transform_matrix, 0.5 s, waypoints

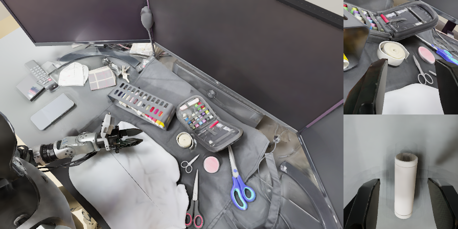R 130 -432 21, -1 1 -100, 20 -98 -1, 37. L 298 -15 115, 76 -65 2, -60 -68 41, 37. Camera 177 -276 781, 33 31 -89, 67 -74 -1
right matrix: 0.980 0.198 -0.009 0.130 0.198 -0.980 0.011 -0.432 -0.007 -0.013 -1.000 0.021; gripper: 0.037
left matrix: 0.255 -0.603 0.756 0.298 0.321 -0.685 -0.655 -0.015 0.912 0.409 0.019 0.115; gripper: 0.037

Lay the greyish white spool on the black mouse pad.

right matrix: 0.980 0.199 -0.009 0.130 0.199 -0.980 0.011 -0.428 -0.007 -0.013 -1.000 0.060; gripper: 0.038
left matrix: 0.255 -0.603 0.756 0.298 0.321 -0.684 -0.655 -0.015 0.912 0.409 0.019 0.115; gripper: 0.038
